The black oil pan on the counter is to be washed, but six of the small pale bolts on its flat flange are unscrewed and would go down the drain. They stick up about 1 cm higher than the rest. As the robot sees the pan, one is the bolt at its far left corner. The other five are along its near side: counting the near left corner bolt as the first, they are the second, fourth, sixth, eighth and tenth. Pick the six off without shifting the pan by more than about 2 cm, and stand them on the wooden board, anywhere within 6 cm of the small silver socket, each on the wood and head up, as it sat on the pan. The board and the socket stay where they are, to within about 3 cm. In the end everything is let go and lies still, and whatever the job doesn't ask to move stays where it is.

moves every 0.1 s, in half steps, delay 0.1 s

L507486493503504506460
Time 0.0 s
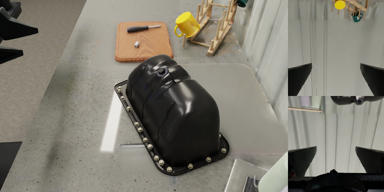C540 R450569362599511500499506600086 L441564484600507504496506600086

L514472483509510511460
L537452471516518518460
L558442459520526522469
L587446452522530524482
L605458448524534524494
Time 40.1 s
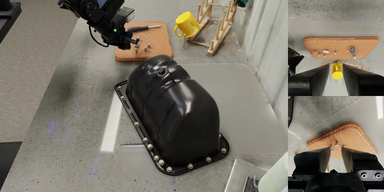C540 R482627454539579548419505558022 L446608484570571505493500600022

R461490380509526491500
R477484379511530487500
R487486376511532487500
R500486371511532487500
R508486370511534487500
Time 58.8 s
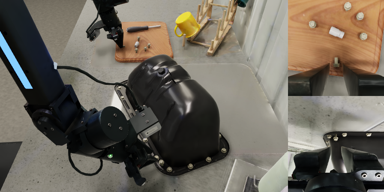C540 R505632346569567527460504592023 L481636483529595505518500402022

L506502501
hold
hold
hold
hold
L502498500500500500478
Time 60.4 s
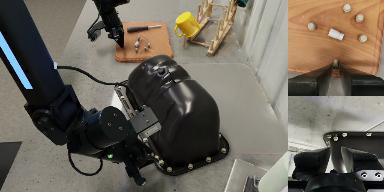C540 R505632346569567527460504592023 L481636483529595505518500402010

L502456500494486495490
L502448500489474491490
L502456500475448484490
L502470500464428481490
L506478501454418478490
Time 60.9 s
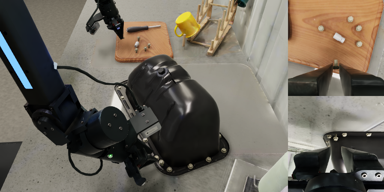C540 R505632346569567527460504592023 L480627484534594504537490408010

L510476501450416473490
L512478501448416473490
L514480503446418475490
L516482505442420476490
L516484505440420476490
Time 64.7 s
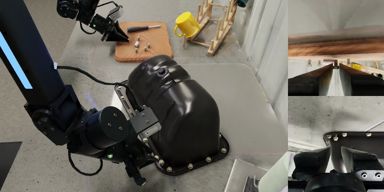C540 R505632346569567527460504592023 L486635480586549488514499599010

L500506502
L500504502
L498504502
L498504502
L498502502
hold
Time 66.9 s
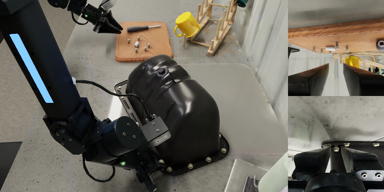C540 R511640348569567527460504592023 L478624481586551490512499599025

R502500500500500500485 L391446526497464530500
R500502500500500500493 L397460525497468528500
L409474524498478522500
L430486516499488516500
L449488511499496508500
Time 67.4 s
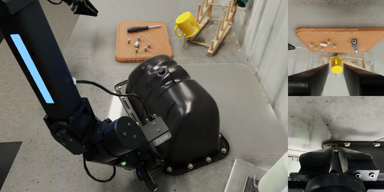C540 R511640348570566527460504592010 L457611486578563505492501600025

L473496508
L492500501
hold
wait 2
R494488497
R488476497
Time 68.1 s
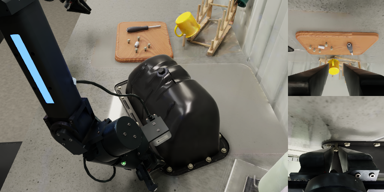C540 R511640348570566527460504592010 L452610487576565507490501599025

R476446498
R471422493
R454428536
R436450580
R433476616500492500500
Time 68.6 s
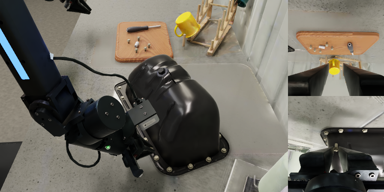C540 R502629351569567527461504592010 L452610487576565507491501600025

R443482619498490498500
R447486616496486498500
R447486616496480498500
R449488618496474498500
R450488622496470500500
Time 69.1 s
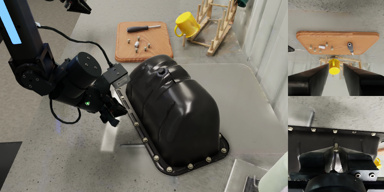C540 R486627380563570535448504585010 L452610487576565507491501600025

R458488627496464500500
R462492629496462502500
R470494630496460504500
R476494632494458503500
R482498633493456505500
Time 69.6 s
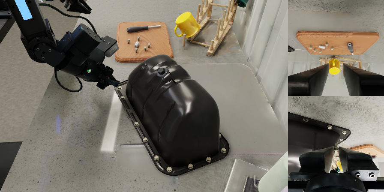C540 R477626412548572550424505565010 L452610487576565507491501600025

R486500633493456505500
R495500634495460506500
R499502635495462508500
R508502631495466508500
R512502630495470506500
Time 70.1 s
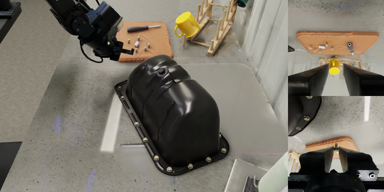C540 R478626444527576560407504537010 L452610487576565507491501600025

R513504618496478504500
R512504608496482504500
R509520577498490504500
R507534553498496504500
R504536526
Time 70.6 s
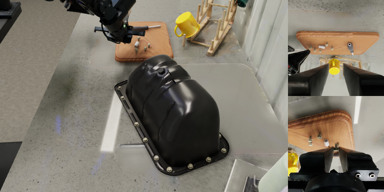C540 R482629470517577562403503522010 L452610487576565507491501600025

R503524510
R504506504
R504498504
R504494504
R504494504
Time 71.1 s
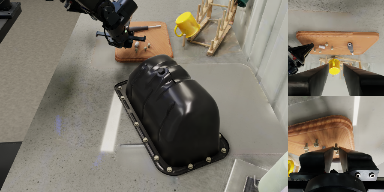C540 R482634472515578560403502523010 L452610487576565507491501600025

R504494504
R504496504
R502498502
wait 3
R502508504
R503512508
R501514506
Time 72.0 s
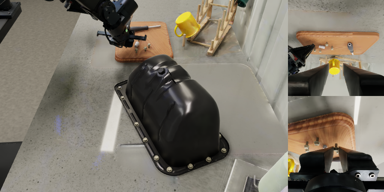C540 R483634473516578561403503523010 L452610487576565507491501600025

R500512502
R500508500
R502506500
hold
hold
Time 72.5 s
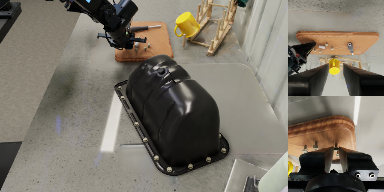C540 R483636473516578561403502522010 L452610487576565507491501600025

hold
hold
R500502500500500500517
R498502498500500500517
R500500500500500500511
hold
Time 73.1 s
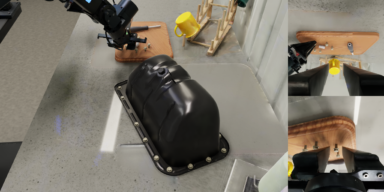C540 R483636473516578561403503522026 L452610487576565507491501600025

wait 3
R498496496
R499490494
R497482490
R499470490
R498456484
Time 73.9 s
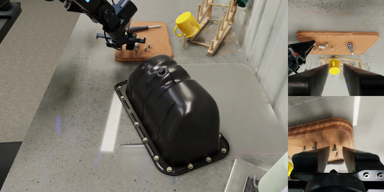C540 R481635472516578561403502522027 L452610487576565507491501600025

R496448476
R487440449500510500500
R475438425502518500500
R469446401502540498500
R468452387505558494500
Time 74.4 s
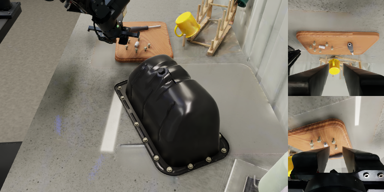C540 R476624460520579558405501531027 L452610487576565507491501600025

R473460399507552495500
R480462418509538495500
R487468441507520495500
R492476455504510496500
R498484478
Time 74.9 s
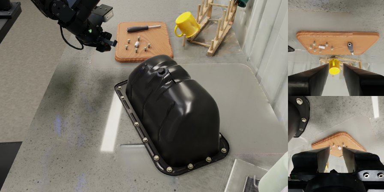C540 R469617439538578551418502557027 L452610487576565507491501600025

R501488494
R502490502
R502492502
R502492502
R500492502
R500492502
hold
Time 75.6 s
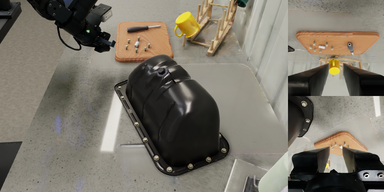C540 R469616437539577551419502558027 L452610487576565507491501600025

hold
hold
hold
hold
hold
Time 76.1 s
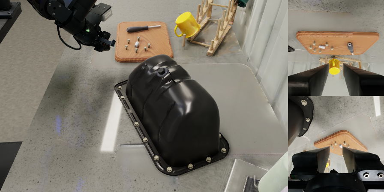C540 R469616438539576551419502558027 L452610487576565507491501600025

hold
hold
hold
hold
hold
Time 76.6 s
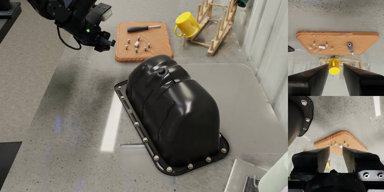C540 R469616438539576551419502558027 L452610487576565507491501600025

hold
hold
hold
hold
hold
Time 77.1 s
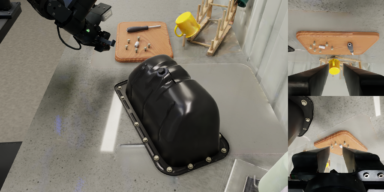C540 R469616438539576551419502558027 L452610487576565507491501600025

done
